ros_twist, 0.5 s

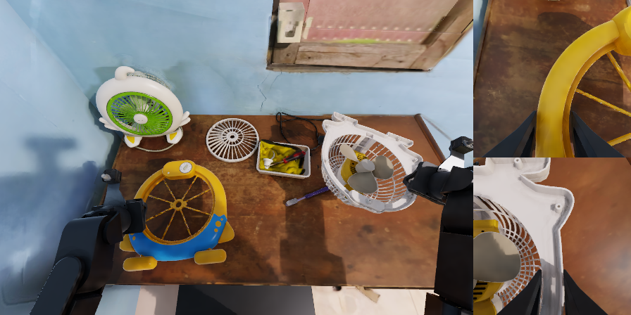R 434 -399 140, 46 -11 -88, -42 -90 -11, 22. L 373 283 105, 52 4 -85, 11 -99 3, 36. Base. Camera 219 24 622, 51 2 -86, 1 -100 -1

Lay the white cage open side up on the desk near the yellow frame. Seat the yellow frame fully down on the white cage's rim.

right_twist: {linear: {x: -0.022, y: 0.116, z: 0.020}, angular: {x: 0.02, y: -0.05, z: 1.04}}
right_gripper: {position: 0.000}
left_twist: {linear: {x: 0.034, y: 0.142, z: 0.089}, angular: {x: 0.00, y: -0.06, z: -0.54}}
left_gripper: {position: 0.000}
cmd_vel: {linear: {x: 0.000, y: 0.000}, angular: {z: 0.000}}
